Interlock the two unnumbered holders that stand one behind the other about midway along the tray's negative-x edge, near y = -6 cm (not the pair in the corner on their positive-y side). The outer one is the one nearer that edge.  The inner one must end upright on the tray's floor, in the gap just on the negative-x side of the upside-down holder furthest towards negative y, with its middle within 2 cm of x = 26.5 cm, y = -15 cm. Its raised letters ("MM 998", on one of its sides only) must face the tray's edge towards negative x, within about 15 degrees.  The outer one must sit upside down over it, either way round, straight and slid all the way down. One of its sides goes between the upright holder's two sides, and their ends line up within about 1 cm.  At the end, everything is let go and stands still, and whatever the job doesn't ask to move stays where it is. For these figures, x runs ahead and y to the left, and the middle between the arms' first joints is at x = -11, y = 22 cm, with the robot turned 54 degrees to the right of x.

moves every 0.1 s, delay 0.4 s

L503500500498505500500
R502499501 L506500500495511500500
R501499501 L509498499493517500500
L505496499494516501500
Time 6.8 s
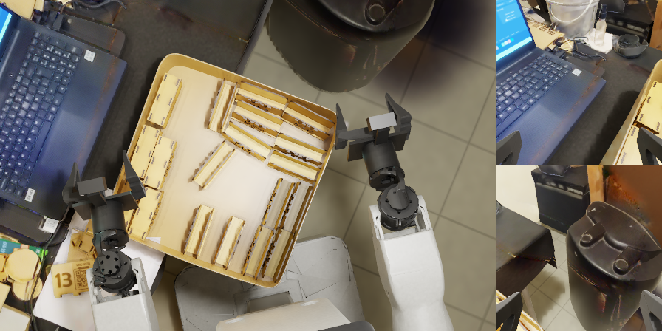C587 R550819298480538591598501521089e579807142 L431821273480537591598499521090e470807118

L509496499491522502500
L517497498488530503500
L522496497486538504500e392482516
L524496495484544507500e374471527
L530497492482551509500e361461542
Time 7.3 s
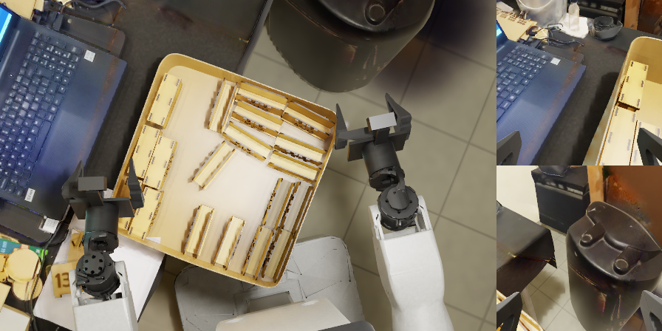C587 R550819298480538591598501521089e579807142 L435821271500546589600499501090e456806117

L534498489481557511487e353450556
L535500486480563514487e349440573
L536501483479569518483e350432588
L537502480479574521490e358428603
L534504477481578525484e372429613
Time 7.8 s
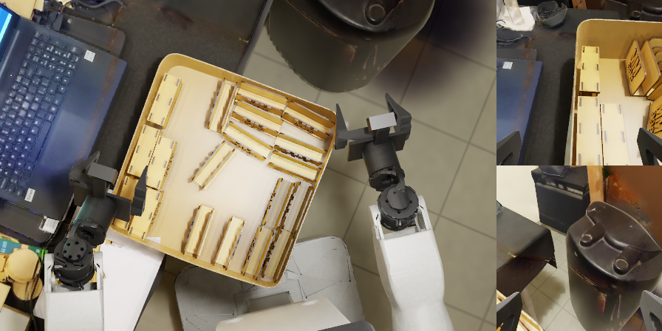C587 R550819298480538591598501521089e579807142 L443819271529556578594500465087e430802122

L526506476483575526490e390433612
L517508474485570526495e407438605
L513510473486569527490e422443603
L507511473488564527490e435449595
L506512473490565528495e447455596
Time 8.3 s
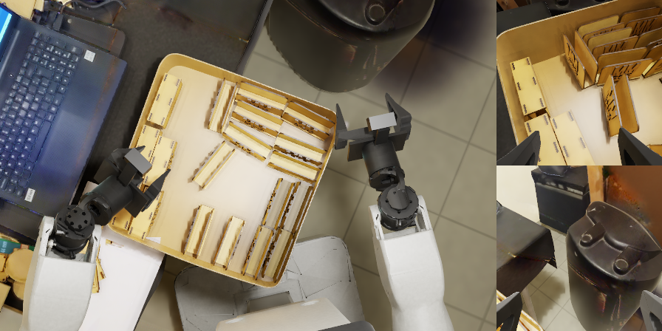C587 R550819298480538591598501521089e579807142 L459818271556564553568501427057e405796137

L501512476491560526500e457460587
L506513477493565527489e469467593
L511514478496570528489e480471599
L517515479499575528486e490475604
L522516480502580528493e498477609
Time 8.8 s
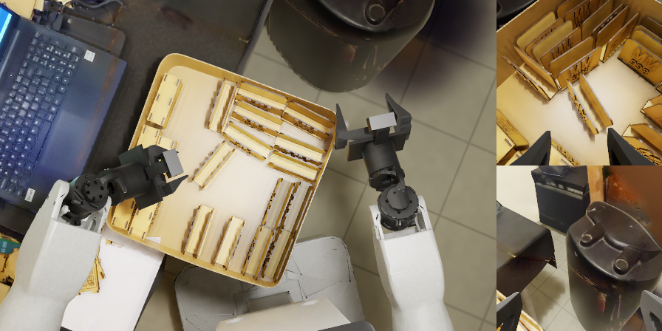C587 R550819298480538591598501521089e579807142 L469818268565572525531504405043e393790155

L526518482505584527500e506478613
L529519484507587526500e514478616
L535520485509591525500e522479618
L538522487511594523500e529478620
L540523489513596521500e536478620
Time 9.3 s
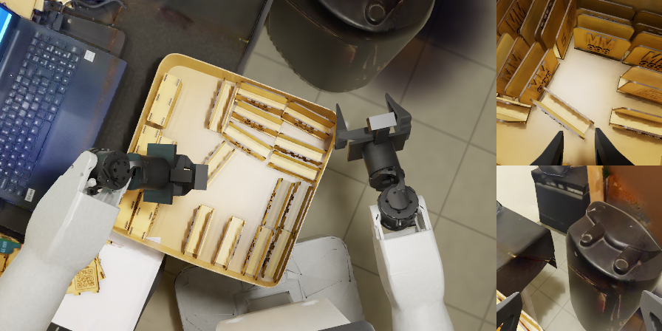C587 R550819298480538591598501521089e579807142 L477821263560580496487505401024e389786173

L543524491514599519500e543477619
L546526493515600517500e550476618
L549527494515600515500e556475615
L550526496515598512500e560473611
L551526498514595510500e564471606
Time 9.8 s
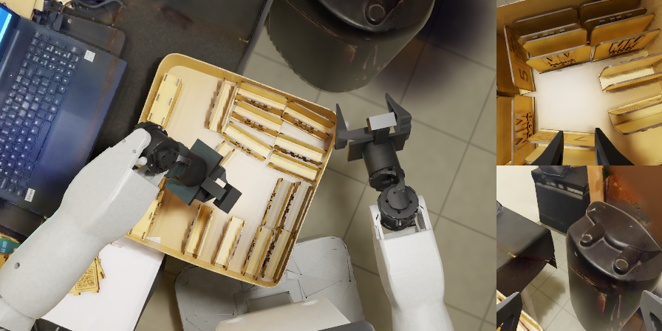C587 R550819298480538591598501521089e579807142 L488825258544586472437507423024e392784193

L544522501512583508500e558468594
L537518504510569506500e551467582
L525511506507550505500e538472560
L514506509505531504500e525479540
L506500509503513502500e512488520
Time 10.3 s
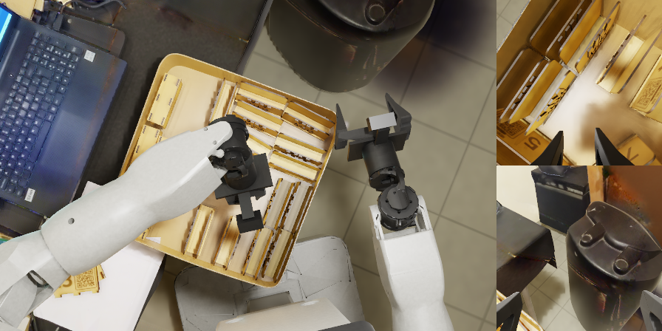C587 R550819298480538591598501521089e579807142 L501831253512591460401507486024e403780216

L501497507
L494502502
L495504499
L496503499
L497502500
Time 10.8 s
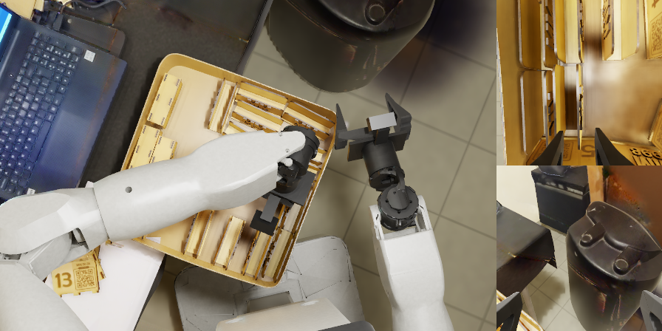C587 R550819298480538591598501521089e579807142 L511833255489594469408502539024e416772235

L498501500
hold
hold
hold
L501504498501500501500
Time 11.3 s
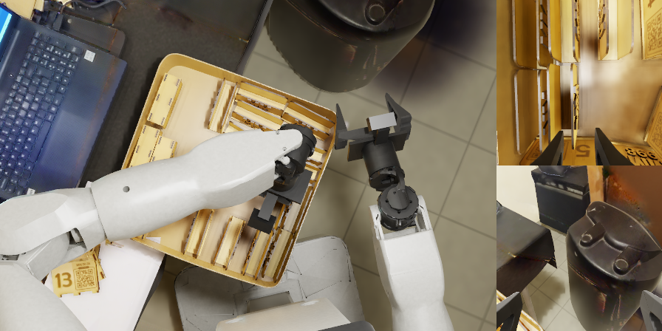C587 R550819298480538591598501521089e579807142 L510834255488594468408501539024e415772235

L501508497
L503518493501500501500e503492509
L504525491501499502500e505491511
L501525496501500503500
L506518505
L505517501
L502516499
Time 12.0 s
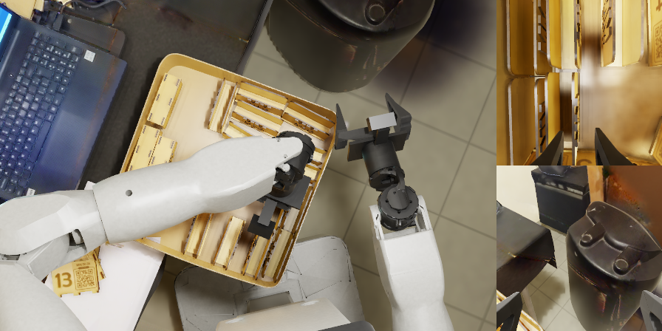C587 R550819298480538591598501521089e579807142 L509841251486594468407500538024e415772235

L503512497
L503507500e503500502
L503502500500500500476e502498503
L503500501501501500476
L503498502501500499490
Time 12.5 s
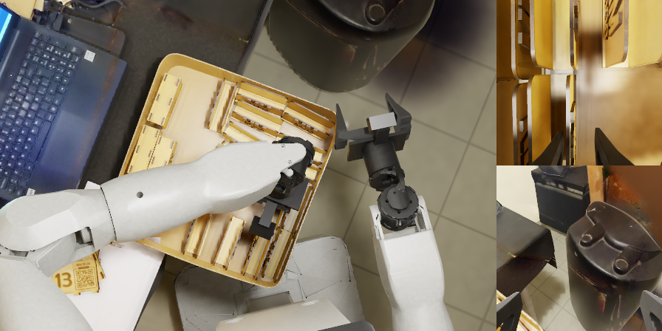C587 R550819298480538591598501521089e579807142 L509850252485594470407497537024e417774235

L502499502
L502499501
L502499502
L501499501
hold
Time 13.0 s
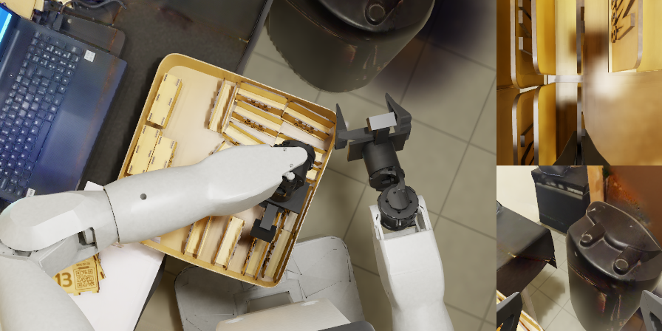C587 R550819298480538591598501521089e579807142 L510852251485594469407497538003e418774235

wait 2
R501499499498497499500 L499494501
R501497499495494499500 L498489501
R502494497491487496500 L496471503
R503491497489483495500 L495457503
R503488496488479493500 L493447506500497499499
R503487496488478491500e572493543 L491444509499494498499e480461515
R500489493487476490500e578486549 L489457510493481494498e472469502
R500489491486474489500e585478557 L487468514489470491499
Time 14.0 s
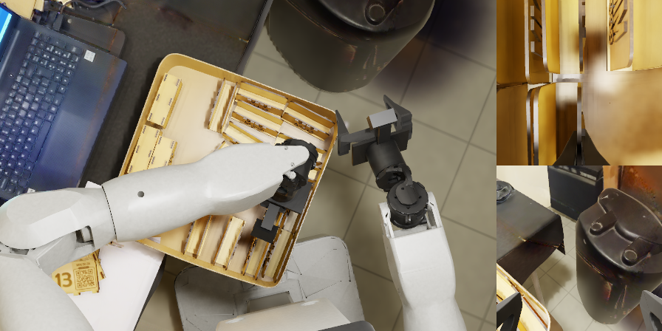C587 R550820296471548583595501533089e587806146 L510845251485594469408498538003e416771237

R500489489486471487500e591468565 L482482519486460489498
R499489486486468485500e615443584 L478495514484456488499
R498491483485465484500e622425596 L480499510483454487499
R497492479484461481500e624409609 L480498511483454487498
R498494476484457478500e620396620 L482497512484455487498
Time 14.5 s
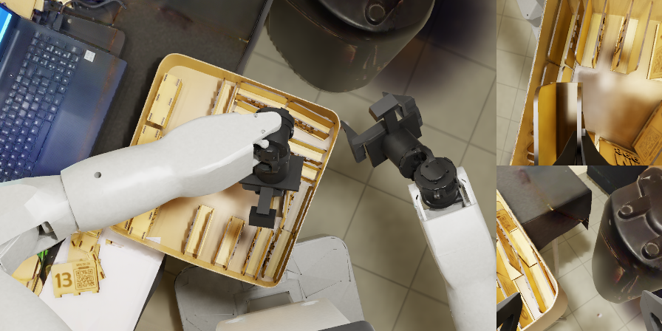C587 R550816294455563563582500557089e611804160 L509821257508590458401513508003e405759237

R499495473484454475500e614385629 L481498513485456488498e470513442
R500498470485450473491e605378635 L481499510485458490498e475512443
R502500467485448470491e593374638 L484499509484457489498e477510443
R506503465487446468485e579376637 L483502508485459491499
R510505464488444466490e565382632 L483504506486463494498
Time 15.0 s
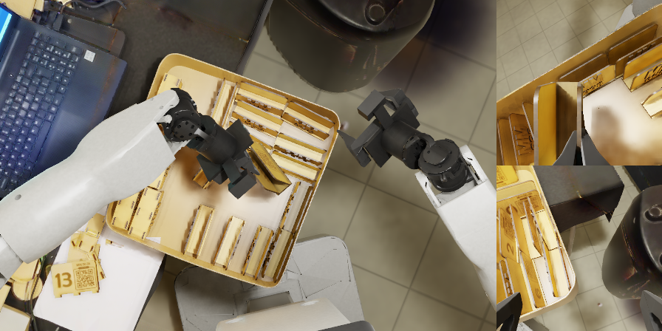C587 R546814291447571547566499575089e632795176 L502817265562570464431526432003e387762215

R514508464491443465484e551392624 L483503507487466496498
R518511464493443464489e538403615 L485501509487467497498
R519515464495442464484e526415607 L486502510488470499498
R519519462497440463490e516426600 L487503509488472500498e501510476
R518522462499439464484e507438593 L488504509488474502498e504513481
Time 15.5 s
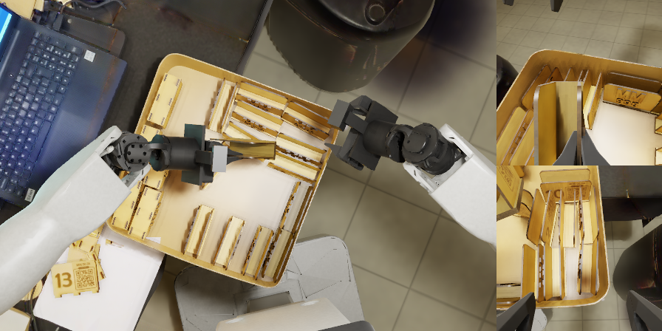C587 R536813285443578525538499592066e646782198 L495815273584554505499511401003e377766193

R517525461501437464490e498448588 L488505510488474503498
R514529460503436465484e491459582 L491510505487478505498
R511532460505435466489e483469577 L492509507488481506498
R508535461507434467494e477478572 L494505511489483507498
R504536461508434469500e471487568 L494505512490484508498
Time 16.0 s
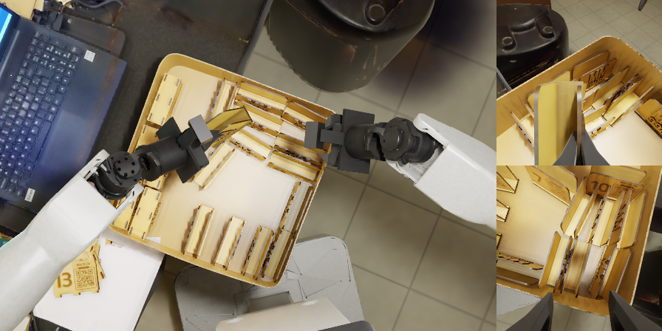C587 R530814278448585506507497600039e649774215 L486814283571558539551494414003e376769182

R499538462509434472500e466495563 L494505513490486509498
R494539464510435475500e461501559 L494508511489488510498e514510523
R488539466510437479500e457507554 L494510511489490511498e506494535
R483537468510440482500e455511548 L491509513489491512498
R480534473509447487500e456512542 L486499523491491513498
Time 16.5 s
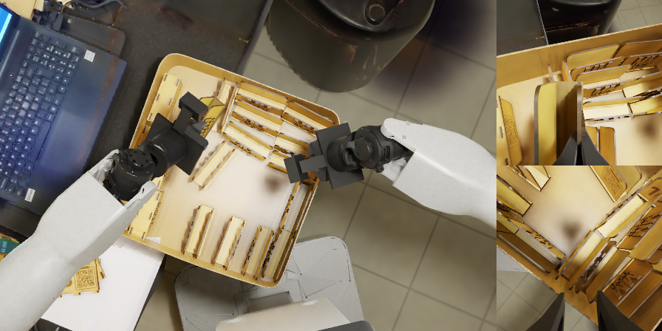C587 R527820268461592491468496595024e646771228 L478819289545576546579489440003e381775183

R476528478508455491500e459513535 L485498525492492513498e497466554
R479517487505470496500e469509525 L490499518493495510498e497468545
R483504497503487500500 L492500514494496509498e498472538
R493498506502497501500 L493497512497497506498e499480526
R501500504 L495495511499498503498e500489514
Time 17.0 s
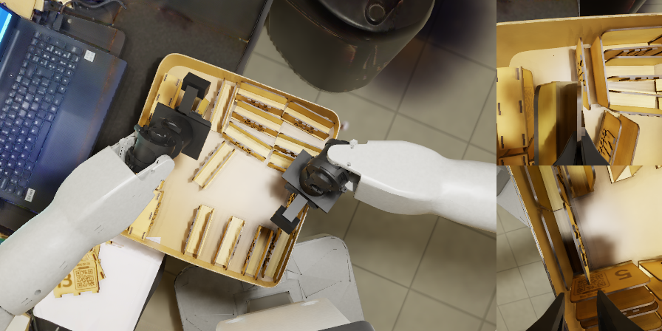C587 R523834255488598482417500556024e636773240 L474825292523590537590495456003e384774196

L498494507
L500498502
hold
L502502498
L501501499
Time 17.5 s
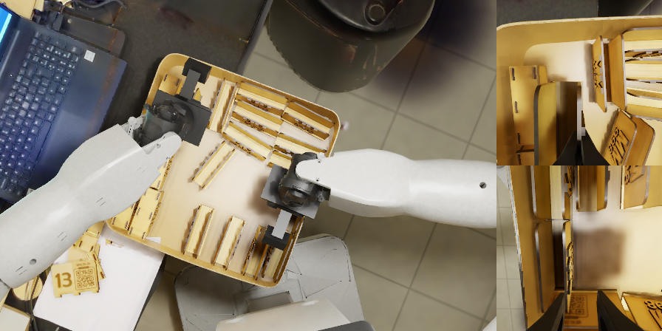C587 R517836252492598483408499538024e628776246 L472825296514594531592500460003e384766208

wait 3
R502503498 L501506500501500500498
R505507497 L501511501
R508517496501500501500 L501522502502499500498e499495505
R510524496 L502530503503498500498e500494507
R510528493500500500500 L499533504503499501498
R507526494 L496527510504499500498
R502519498 L496528506
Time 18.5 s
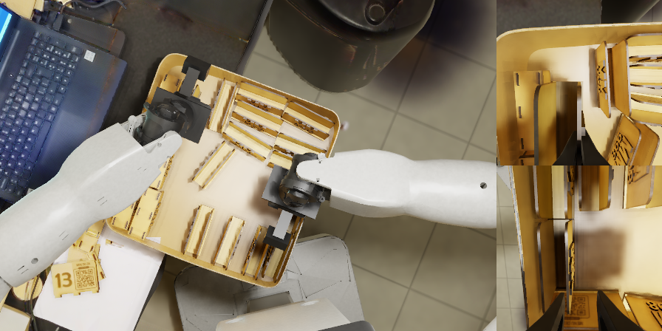C587 R517838253492598484407498538024e628776246 L472828297514593533592500461003e384766208

R501515499 L497528502e503497508
R499510499 L500523497e502495509
R500507499 L500512500
R499503498500500501476 L498500509
R499502498500500501476 L498503504
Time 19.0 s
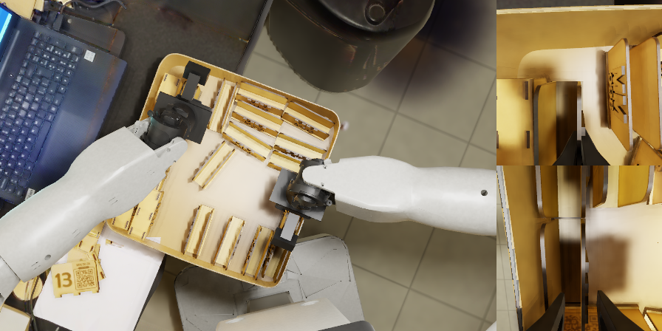C587 R521849252492599485408498538024e631777242 L471844299513592537593502462003e385767209

R500502498500499500490 L500501502500500500519
R500501498 L500501501500500500519
L500500501500500500515
hold
hold
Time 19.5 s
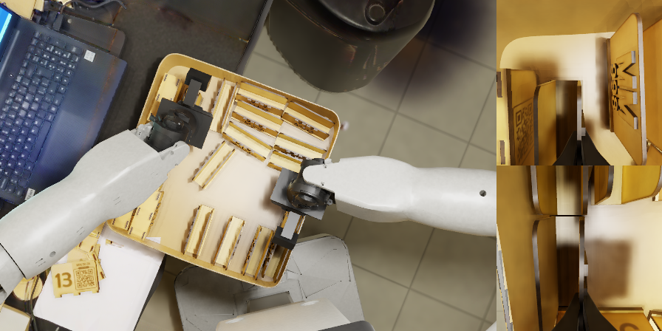C587 R521851252492599485408498538002e631777242 L471850298513593536593501462004e386766211

hold
R499496500 L500494500
R498490502 L500489499
R496473504 L498478498
R494458505 L498467498502500499500
R492445508498502502498 L494464496505500495506
R491441510498502503498 L491468493506500492506e477479481
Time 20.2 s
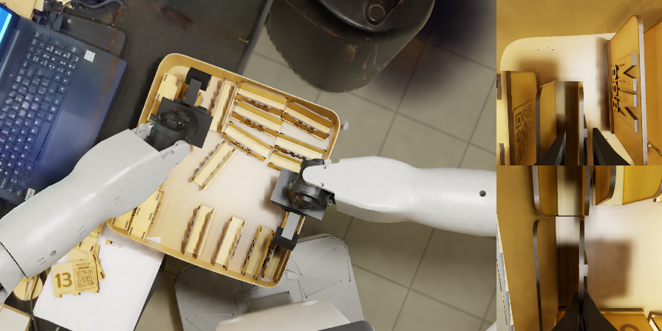C587 R521851252492599486407498538003e630777242 L472849298513593536593501462021e386766211

R492454512491505505498 L489474488507500489510e474479473
R491467514485508507498 L488476485508501489507
R491482519480511509498 L488474487510501488510
R492489519477512510498 L489476486509500487507
R491491518476513511498 L489479483508500487510
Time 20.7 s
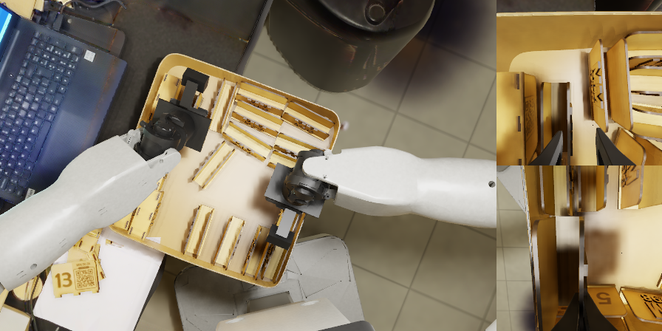C587 R517829252489597480408498539003e630774246 L473834295523588541592494460027e380760206

R492492517476512511498e499504497 L490479483508501488507
R490492516475512511498e496506497 L490478484509500488510
R490490519476512511498 L491477485509500487507e488490463
R489489520476512511498 L494479485509501486506e491492465
R487490517475512511498 L496484484509501486500
